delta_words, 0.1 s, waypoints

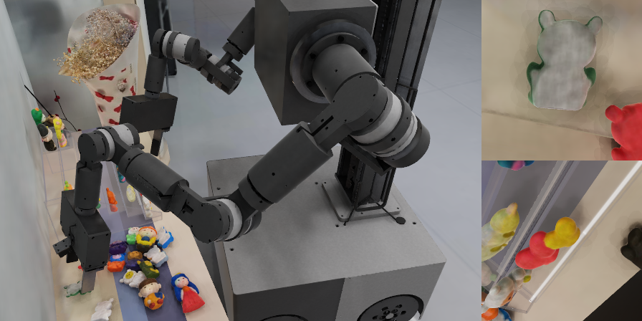R -263 716 946, -23 93 -27, 53 35 77, 86. L -342 766 600, -23 96 -17, -58 1 82, 86. Base. Head 0 55. Camera 829, 0 62 79, 100 0 0

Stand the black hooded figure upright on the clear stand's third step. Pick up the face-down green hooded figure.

R right 18 down 8 away 11 tipnear 1 cw 11 tipright 8 L right 0 tipaway 0 B500500501 E500499
